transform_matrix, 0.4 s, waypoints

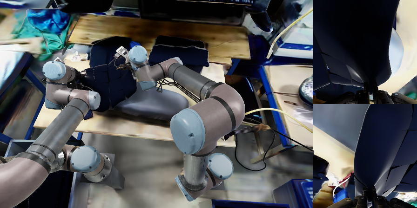R 530 170 244, 50 28 -82, -41 91 7, 9. L 441 442 249, 57 12 -81, -31 95 -8, 9. Camera -182 -9 1041, 51 1 -86, 5 -100 2
right matrix: -0.768 -0.406 0.495 0.530 -0.298 0.911 0.284 0.170 -0.567 0.070 -0.821 0.244; gripper: 0.009
left matrix: -0.764 -0.308 0.568 0.441 -0.295 0.948 0.117 0.442 -0.574 -0.078 -0.815 0.249; gripper: 0.009

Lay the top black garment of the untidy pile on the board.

right matrix: -0.762 -0.411 0.500 0.511 -0.299 0.909 0.291 0.170 -0.574 0.072 -0.815 0.185; gripper: 0.000
left matrix: -0.762 -0.312 0.568 0.418 -0.299 0.947 0.120 0.452 -0.575 -0.078 -0.814 0.188; gripper: 0.000
